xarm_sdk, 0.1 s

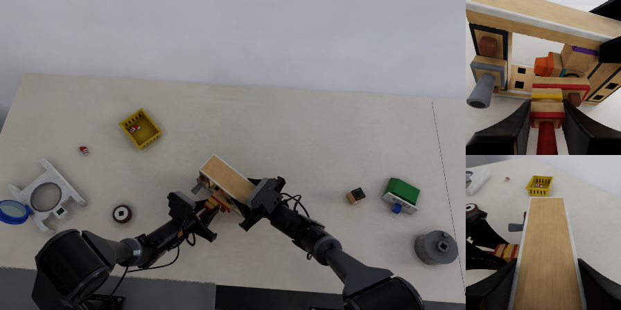R 321 -55 119, 51 70 -50, 80 -59 0, 63. L 289 36 62, 63 -60 -50, -59 -78 21, 31. Camera 71 -36 966, 39 2 -92, 6 -100 0
right.set_servo_cartesian([321.2, -54.6, 118.9, -179.7, -60.0, 53.4])
right.set_gripper_position(539)
left.set_servo_cartesian([288.6, 36.1, 62.1, 157.1, -57.5, -17.3])
left.set_gripper_position(262)

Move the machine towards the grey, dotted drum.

right.set_servo_cartesian([314.1, -50.9, 113.8, -179.6, -59.4, 54.4])
right.set_gripper_position(190)
left.set_servo_cartesian([300.1, 30.0, 74.4, 153.8, -59.8, -13.6])
left.set_gripper_position(0)
